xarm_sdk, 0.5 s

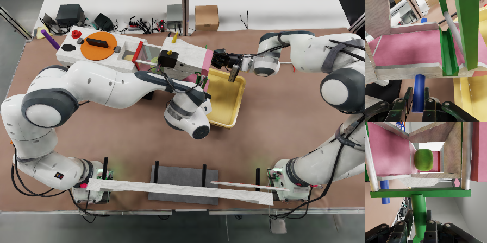R 563 -104 270, 25 97 -1, 1 1 100, 21. L 386 15 187, 77 18 -61, -19 -86 -48, 18. Camera -85 10 1040, 35 2 -94, 0 -100 -2
right.set_servo_cartesian([563.0, -103.6, 269.8, 90.6, -0.3, 165.8])
right.set_gripper_position(215)
left.set_servo_cartesian([385.6, 15.1, 186.9, -141.9, -38.9, -38.5])
left.set_gripper_position(180)

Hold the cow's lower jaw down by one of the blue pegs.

right.set_servo_cartesian([548.9, -132.6, 258.3, 92.1, -0.2, 163.9])
right.set_gripper_position(3)
left.set_servo_cartesian([388.2, 29.8, 153.1, -133.7, -33.4, -43.6])
left.set_gripper_position(2)
